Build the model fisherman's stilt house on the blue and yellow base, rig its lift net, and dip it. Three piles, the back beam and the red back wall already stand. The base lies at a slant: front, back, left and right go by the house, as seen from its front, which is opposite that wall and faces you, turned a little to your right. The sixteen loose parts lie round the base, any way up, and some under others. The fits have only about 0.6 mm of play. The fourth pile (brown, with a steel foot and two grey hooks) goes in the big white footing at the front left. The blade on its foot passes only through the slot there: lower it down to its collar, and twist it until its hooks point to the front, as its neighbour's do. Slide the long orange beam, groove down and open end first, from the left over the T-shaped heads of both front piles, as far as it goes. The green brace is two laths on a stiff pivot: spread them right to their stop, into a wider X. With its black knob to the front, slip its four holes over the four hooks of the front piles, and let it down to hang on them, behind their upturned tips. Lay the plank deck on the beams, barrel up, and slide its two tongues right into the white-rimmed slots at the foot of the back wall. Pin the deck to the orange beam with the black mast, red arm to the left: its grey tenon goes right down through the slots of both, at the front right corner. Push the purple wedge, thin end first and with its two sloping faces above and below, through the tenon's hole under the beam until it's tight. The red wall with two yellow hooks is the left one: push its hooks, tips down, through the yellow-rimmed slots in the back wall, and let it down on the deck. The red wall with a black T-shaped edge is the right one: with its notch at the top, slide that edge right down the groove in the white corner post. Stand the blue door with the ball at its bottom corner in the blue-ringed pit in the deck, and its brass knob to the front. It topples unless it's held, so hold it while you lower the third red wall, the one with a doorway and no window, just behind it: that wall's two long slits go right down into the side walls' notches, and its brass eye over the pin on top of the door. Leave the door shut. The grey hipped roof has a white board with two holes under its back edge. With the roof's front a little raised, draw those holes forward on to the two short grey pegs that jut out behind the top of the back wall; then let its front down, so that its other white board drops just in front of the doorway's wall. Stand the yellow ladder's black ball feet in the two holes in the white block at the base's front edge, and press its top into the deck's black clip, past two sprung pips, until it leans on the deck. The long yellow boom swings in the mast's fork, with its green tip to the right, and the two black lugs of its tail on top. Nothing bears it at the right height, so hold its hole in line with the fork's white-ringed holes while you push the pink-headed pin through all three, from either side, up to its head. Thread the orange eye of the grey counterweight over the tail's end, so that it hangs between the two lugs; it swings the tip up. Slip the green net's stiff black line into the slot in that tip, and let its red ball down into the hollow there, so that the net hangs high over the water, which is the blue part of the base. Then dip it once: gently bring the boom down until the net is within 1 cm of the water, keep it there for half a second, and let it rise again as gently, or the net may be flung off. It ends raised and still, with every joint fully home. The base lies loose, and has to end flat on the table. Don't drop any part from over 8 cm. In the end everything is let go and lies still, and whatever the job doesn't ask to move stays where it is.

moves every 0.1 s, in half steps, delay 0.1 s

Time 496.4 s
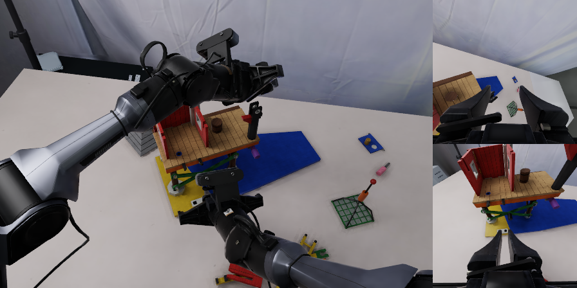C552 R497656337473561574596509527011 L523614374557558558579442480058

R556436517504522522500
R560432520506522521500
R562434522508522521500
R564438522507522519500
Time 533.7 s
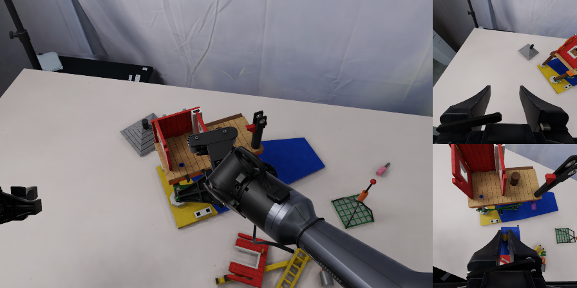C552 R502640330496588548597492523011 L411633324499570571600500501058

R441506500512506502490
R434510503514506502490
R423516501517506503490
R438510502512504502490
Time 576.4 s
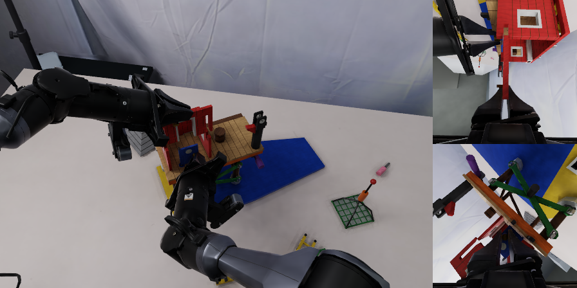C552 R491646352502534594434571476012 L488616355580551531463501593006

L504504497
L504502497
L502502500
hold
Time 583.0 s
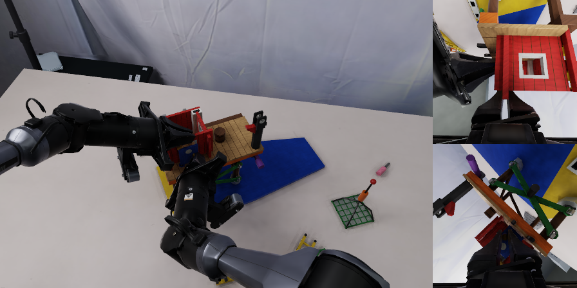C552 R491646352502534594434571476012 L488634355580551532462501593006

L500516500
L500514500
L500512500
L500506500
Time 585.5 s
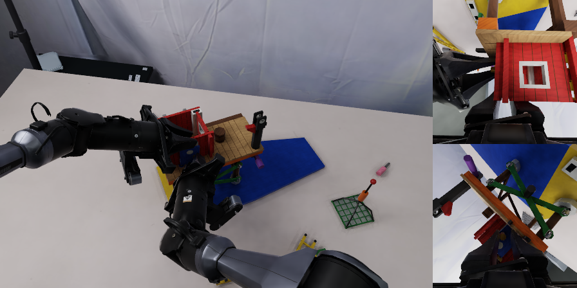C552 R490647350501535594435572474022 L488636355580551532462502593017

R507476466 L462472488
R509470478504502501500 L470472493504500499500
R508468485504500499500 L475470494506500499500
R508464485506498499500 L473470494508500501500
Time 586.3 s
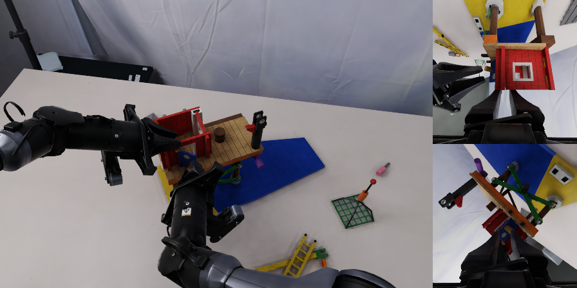C552 R489642342498535594436572472022 L480634353579553531463500593017

R502470489506496499500 L485466494508502499500
R503474493506496499500 L489468496508502499500
R504480497 L491468495508500497500
R504484499 L493468497508500497500
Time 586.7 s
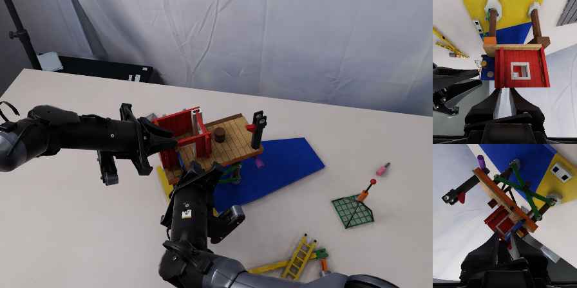C552 R489640341496533594438573472022 L478633353578553532463499593017

R502486500 L493470497506500497500
R502486500 L494470499506500497500
R504484499 L496470499506500497500
R504488499 L498474498506500497500
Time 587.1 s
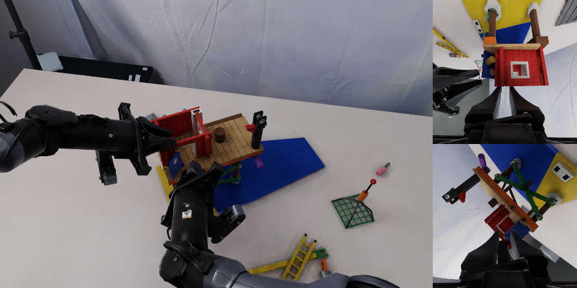C552 R489639341496533594438573472022 L478633353578553532463498593017

R502492500 L500480500
R502496500 L500488500
L500494502
L500496502
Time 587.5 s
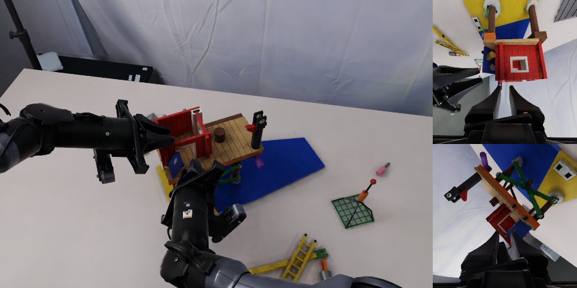C552 R489638341495532595438573472022 L478630352579552533463496593017

hold
hold
hold
hold
R492472489503488495487 L491492506513504506523
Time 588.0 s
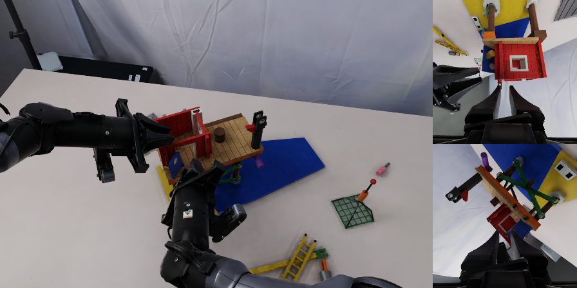C552 R489638341496532595438573472022 L478629352579551533463496593017

R486444478509476492487 L480482513524506510523
R484446478511474490493 L480482513526506510512
R477444473512468488500 L478480516533508515500
R474444468513464484500 L478480516537510518500
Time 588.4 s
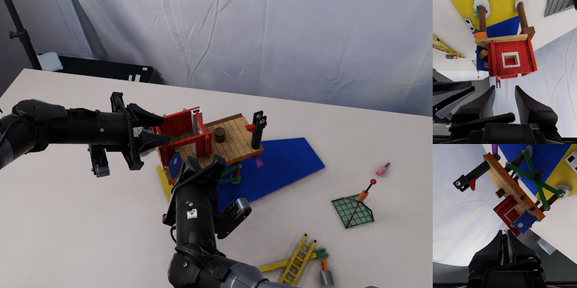C552 R488630338487527595442576471009 L475627354578551537465486593039

R476438463517460479500 L475478520542512521500
R478438463518460477500 L473478523544512523500
R477444459520460474500 L474480525545512525500
R477450457520460474500 L474482525547514527500
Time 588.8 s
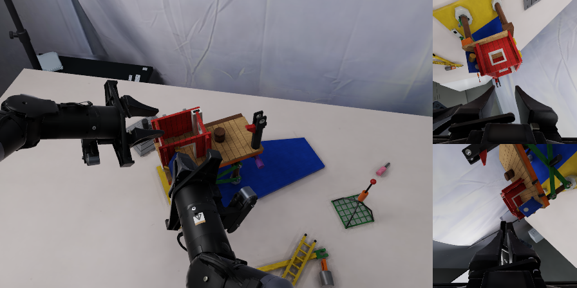C552 R485619332470519593456584468009 L472623357576550541475464590040

R479458457520462472500 L474484525545514527500
R479464457520464472500 L474486525545514527500
R483472458521466470500 L476488524545514527500
R485478458521468468500 L478490524543514529500
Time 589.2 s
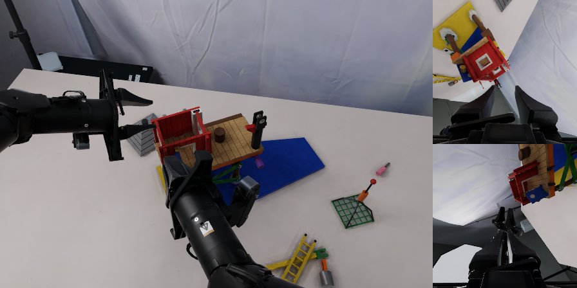C552 R481610325453514587475592472009 L468621360574549545489442581040

R487484460521468466500 L478490526543514529500
R487488460521468466500 L478492526543514529500
R488496462520470464500 L478496526543514529500
R489502461522472464500 L478498526542516532500
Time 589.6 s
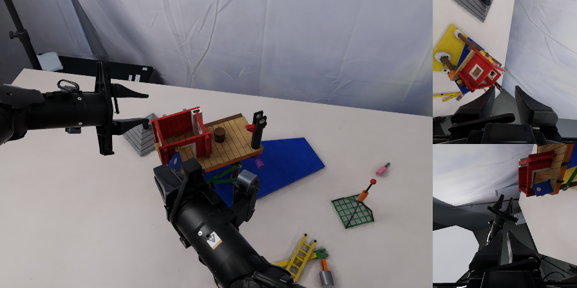C552 R479607318439513579495598480009 L465619363572549550505425566040

R490508465522474462500 L480502526540516532500
R492512467522474462500 L480504528537516530500
R493518471520474460500 L480514528538516532500
R495524472520476460500 L481518530536516535500
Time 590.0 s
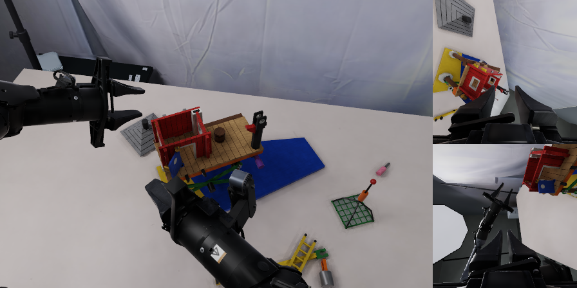C552 R477607311430516570516599493009 L463617366570548553523415547040

R498528476519478458500 L481520530536516535500
R499532480519478458500 L481520532534516533500
R500536486519480456500 L481524532534518535500
R500540490519480456500 L481526532534518535500
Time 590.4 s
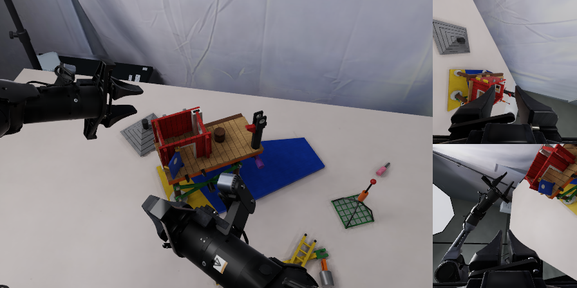C552 R476611306426524562537593508009 L461618369568549555541413527040

R503542493517482457500 L481530532534518535500
R504544499517484457500 L481532532532520535500
R507546505517484455500 L481532534532520535500
R506548509516486453500 L483534533532520535500
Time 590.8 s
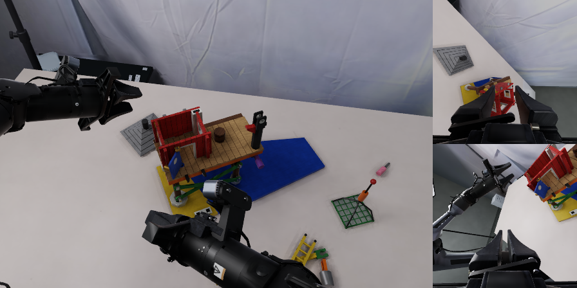C552 R476617304426536557555581521009 L458622373565551556558419506040

R507550515514486453500 L483538531530520536500
R507552519514488453500 L483540531530520536500
R510554525512488451500 L481542534528520536500
R511556529512490451500 L481544534528520536500
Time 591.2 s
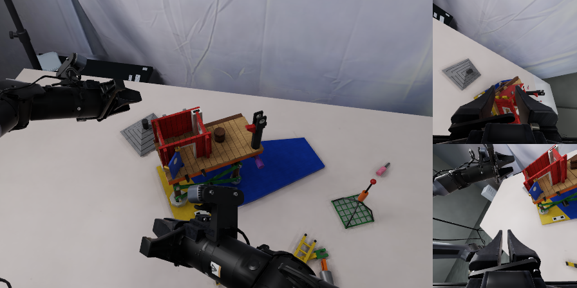C552 R478625305431549554571562533009 L457627376563553556571432484040

R514558534512492451500 L481548534528522536500
R514558538511494454500 L481552532527522538500
R517558544510494452500 L481554532527522538500
R518558548510496452500 L483556531525522538500
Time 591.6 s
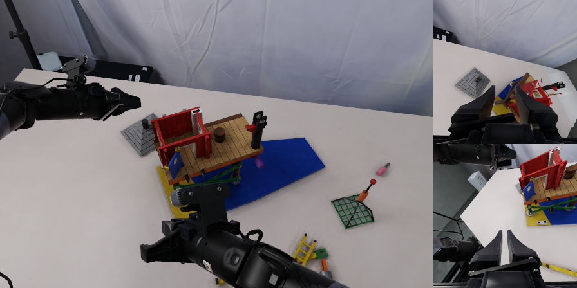C552 R479633308441560554581542542009 L455632380561556556578447467040

R519558552510496452500 L481560532525524538500
R521560553508496452500 L481564532523526539500
R522560559508498452500 L481568530523526539500
R522562561508498450500 L481570530523526539500
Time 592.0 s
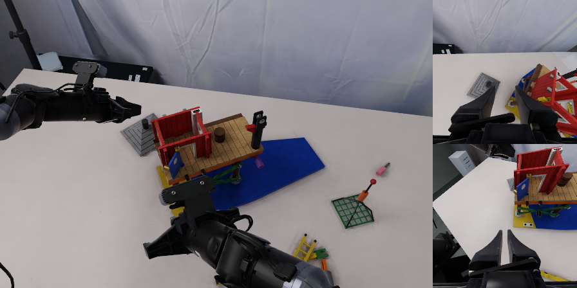C552 R482643316457572555587515548009 L453641384558560555580470448040

R521566563510498450500 L484572527521528539500
R521568565510498450500 L488576526521530539500
R519570566510498450500 L490578526519528539500
R517572566508500452500 L490582526518528537500
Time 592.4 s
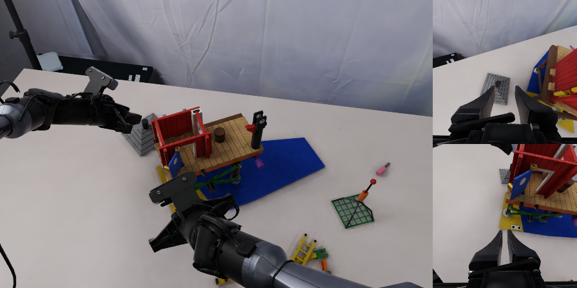C552 R484654325476577558585488551009 L450652388554565553574492433040

R514550548507502466500 L493560519512518526500
R514552546507502468500 L506552521507512519500
R512558549509500466500 L516550526504506512500
R509552543507500470500 L518542523503504508500
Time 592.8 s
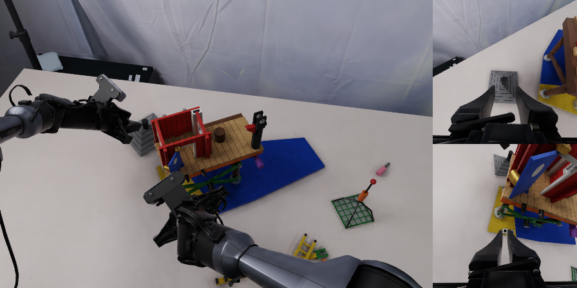C552 R486662331488579561580471552009 L449660391551569552568506427040

R511552539506502473500 L514532512501504506500
R510548535506502477500 L509520507
R507536527505502483500 L505512503
R507534517502504489500 L504510501
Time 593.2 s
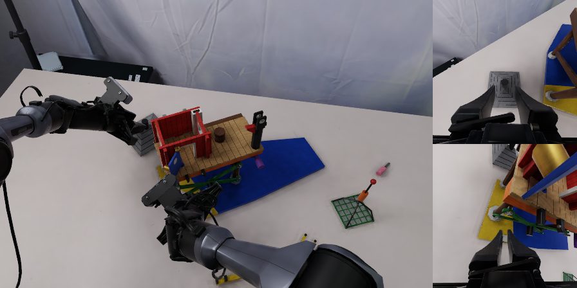C552 R486671337498577563574458553009 L451664393550569552566508425040

R506532509501504496500 L504512501
R505524505 L504512501
R505526503 L504510501
R504528501 L502506500
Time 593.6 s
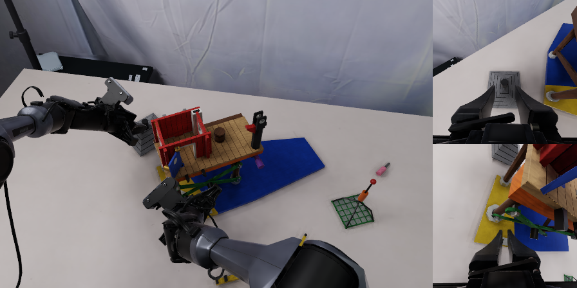C552 R487675339501576565572455552009 L451665394550570552566509425040

R504532499
R506528499
R506526499
R508526499
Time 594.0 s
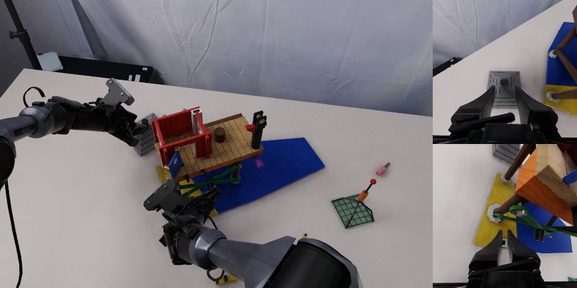C552 R487678340501576565572455552009 L451666394549570552566509425040

R508528499
R506530499
R506524499
R506518499
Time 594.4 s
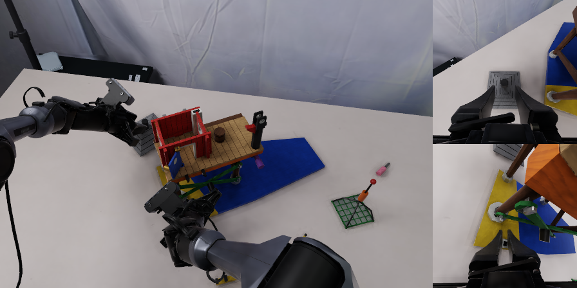C552 R487680340501576565572455552009 L451666394549570552566509425040

R508516499
R508516499
R508516497
R506516497
R506514499
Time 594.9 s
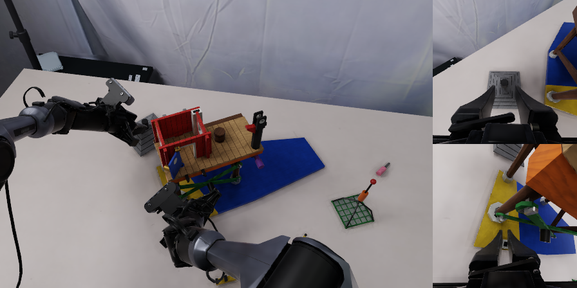C552 R487680340501576565573455552009 L451666394549570552566509425040

R508514499
R506514497
R506514497
R506512497
R506512499
R506512497
R506512499
R506512499
R506512497
R506512497
R506512497 L506510509
R506512499 L511516514
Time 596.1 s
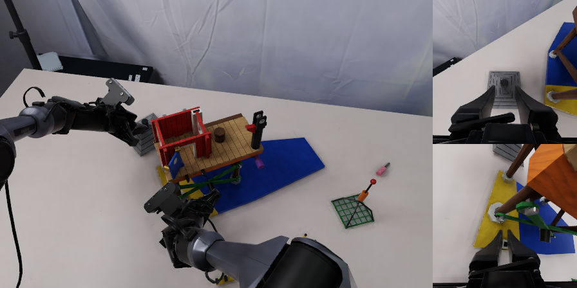C552 R486680340501576565573454551008 L451666394549570552566509425040

R506512497 L513518520
R506512497 L511508518
R506512497 L509504517
R506512497 L509502517
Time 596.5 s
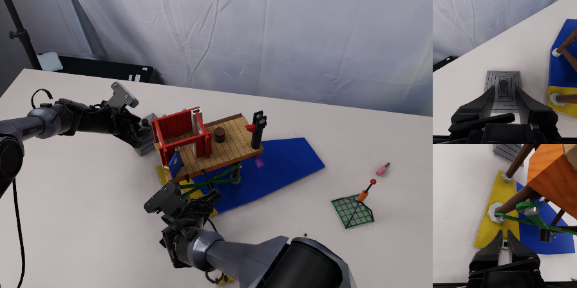C552 R486680340501576565573454551008 L453670395549571551566508425040

R506512497 L511504518
R506512497 L511504516
R506512497 L511504516
R506512497 L509502515
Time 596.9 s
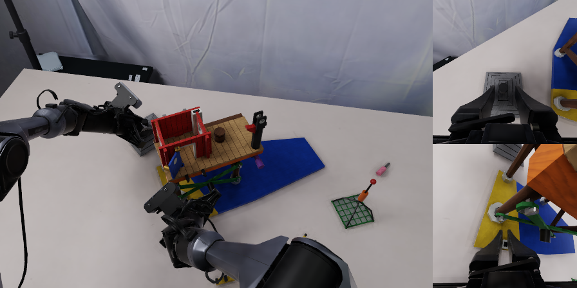C552 R486680340501576565573454551008 L454672396549571551566508425040

R506512497 L506498513
R506512497 L504494512
R506512497 L502492510
R506512499 L501492508
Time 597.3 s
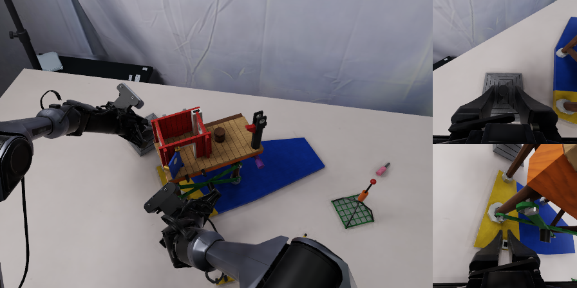C552 R486680340501576565573454551008 L455673397549571551566508425040

R506512497 L501492508
R506512497 L501492508
R506512497 L501494506
R506512497 L501496504
R506512497
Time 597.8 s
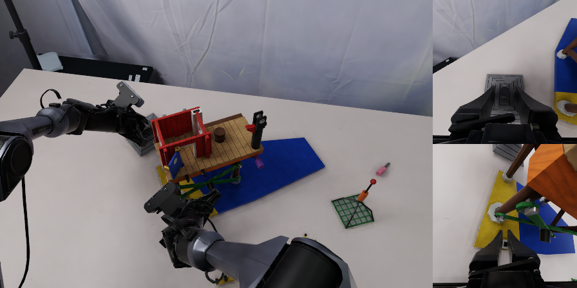C552 R486680340501576565573454551008 L455672398549570552566509425040

R506512497
R506512497
R506512497
R506512497
R506512497 L500500500500500500460
R506512497 L500500500500500500460
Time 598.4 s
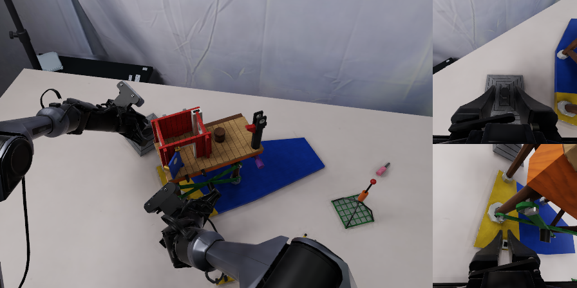C552 R486680340501576565573454551008 L455672398549570552566509425032

R506512497 L500500500500500500476
R506512497 L500500498500500500486
R506512497 L500500498500500500486
R506512497 L500502498500500500486
R506512497
R506512497
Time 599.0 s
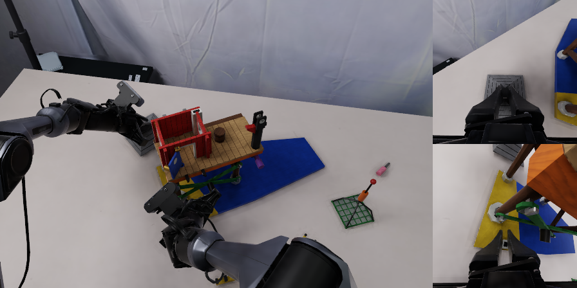C552 R486680340501576565573454551008 L455672398549570552566509425016

R506512497
R506512497
R506512497
R506512497
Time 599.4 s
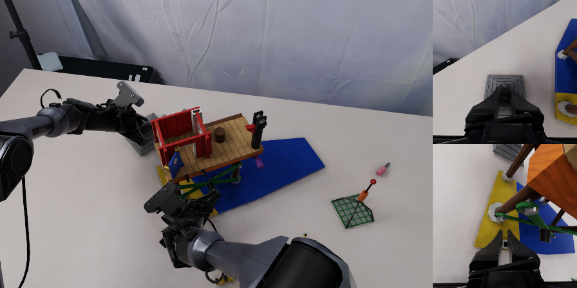C552 R486680340501576565573454551008 L455672399549570552566509425016

R506512497
R506512497
R506512497
R506512497
R506512497
R506512497
R506512497
R506512497 L496474499
R506512497 L490448500
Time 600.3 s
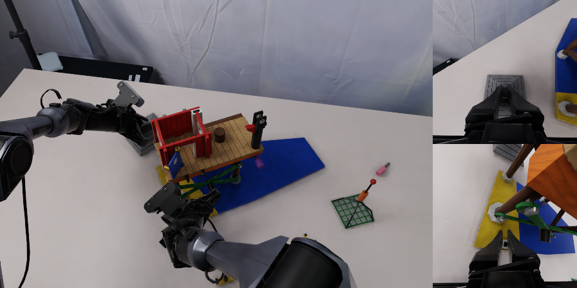C552 R486680340501576565573454551008 L455672399549570552565510425016

R506512497 L496416501501498494490
R506512497 L507386505504500489490
R506512497 L514356510509500482490
R506512497 L516342512511500480490
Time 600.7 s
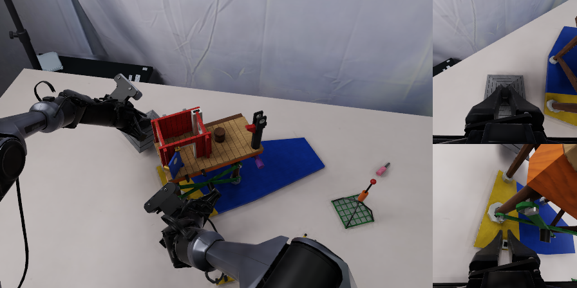C552 R486680340501576565573454551008 L455666397550571550566506425016

R506512497 L515338504511500478490
R506512497 L516340497511502478490
R506512497 L516342487511502480490
R506512497 L515342481509504482490
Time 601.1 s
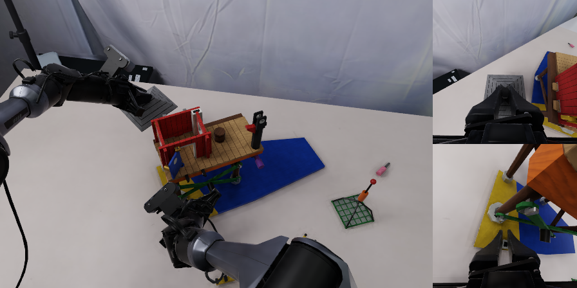C552 R486680340501576565573454551008 L459644397558563552567500426016

R506512497 L525344467508508487490
R506512497 L532348458508510488490
R506512499 L541362442505514493490
R506512497 L547376431501518496490
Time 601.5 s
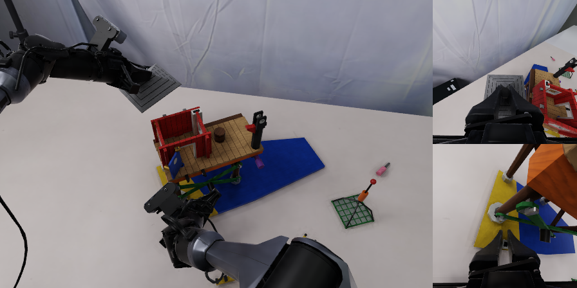C552 R486680340501576565573454551008 L463620392565556551564495423016

R506512497 L557412426496524503490
R506512497 L558442423495526509490
R506512499 L547466440496520511490
R506512497 L544490446494520513490
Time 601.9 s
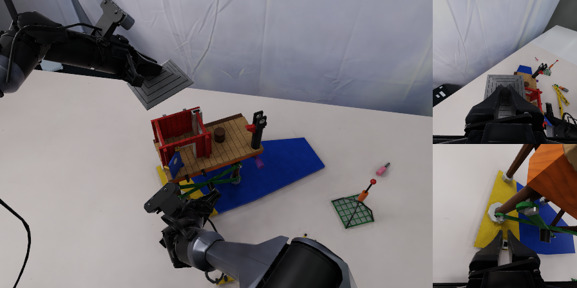C552 R486680340501576565573454551008 L473610381570559540554492416016

R506512497 L544506448494522513490
R506512497 L543510452496522513490
R506512497 L536520460496520511490
R506512497 L526524471495514509490
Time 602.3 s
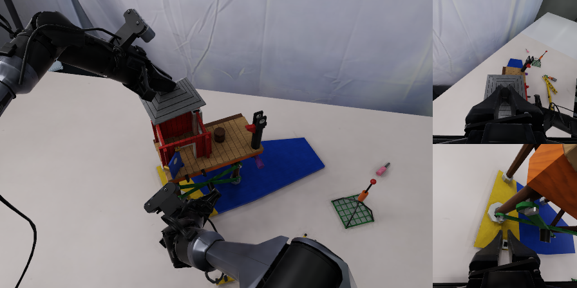C552 R486680340501576566573454551008 L479612373570565529545491411016

R506512497 L519528479497512509490
R506512497 L513528484497510509490
R506512497 L509516490499506506490
R506512497 L503512495
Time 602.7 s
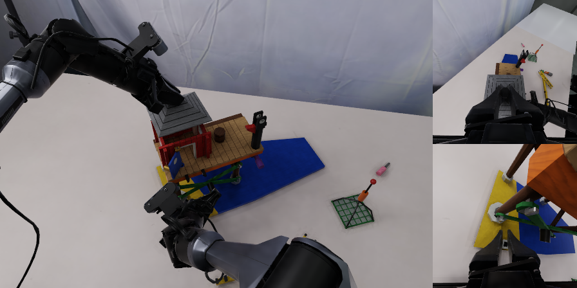C552 R486680340501576566573454551008 L483618368569570521540489409016

R506512497 L500512500
R506512497 L500512502
R506512497 L501508504506502499490
R506512497 L501506506506500499490
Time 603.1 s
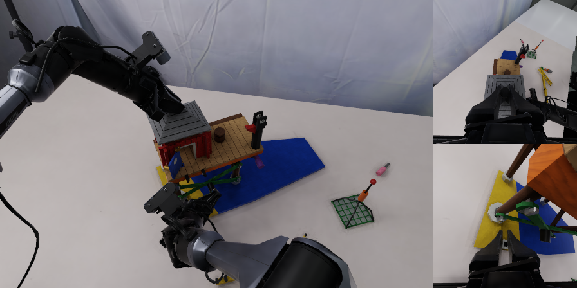C552 R486680340501576566573454551008 L483622367567571519539487409016

R506512497 L503502506506500499490
R506512497 L503498504
R506512497 L503498504
R506512497 L503496504
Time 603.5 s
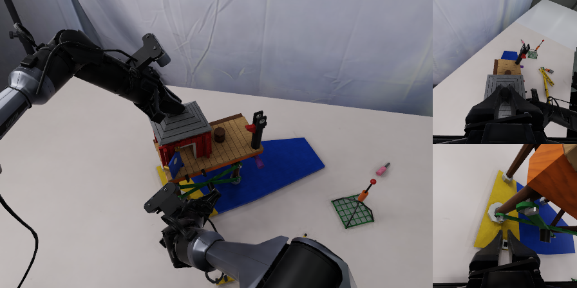C552 R486680340501576566573454551008 L483622367568571520539488408016

R506512497 L503496504504500499490
R506512497 L505496503
R506512497 L505494503506500497490
R506512497 L504494501
R506512497 L504494501
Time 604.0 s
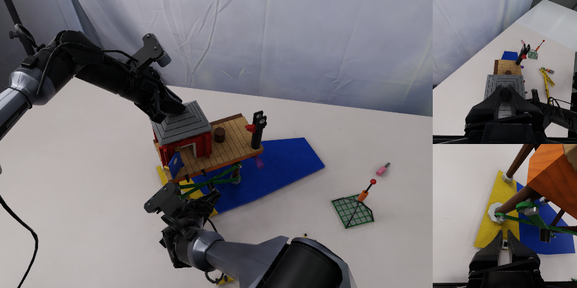C552 R486680340501576566573454551008 L484623367568570521539489409016

R506512497 L502494500
R506512497 L502494500
R506512497 L502494500
R506512497 L502494500
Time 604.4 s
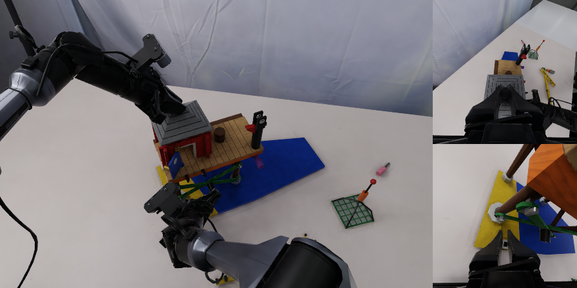C552 R486680340501576566573454551008 L484623367568570521539490408016

R506512497 L502494502
R506512497 L502494502
R506512497 L500494500
R506512497 L500496502
R506512497 L500496502
R506512497 L498496502
R506512497
R506512497
R506512497
R506512497
R506512497
R506512497 L500498498
R506512497 L499498494502502502490
R506512497 L499498496
R506512497 L499500496
R506512497
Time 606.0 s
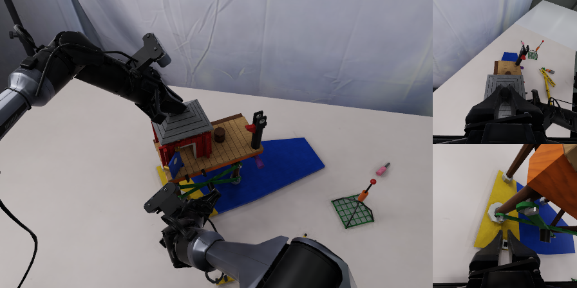C552 R486680340501576566573454551008 L484622367569569521538491408016

R506512497 L498504498
R506512497 L498504498498498502490
R506512497 L498504498
R506512497 L501504494
R506512497 L502504489
R506512497 L506504485
R506512497 L506502485
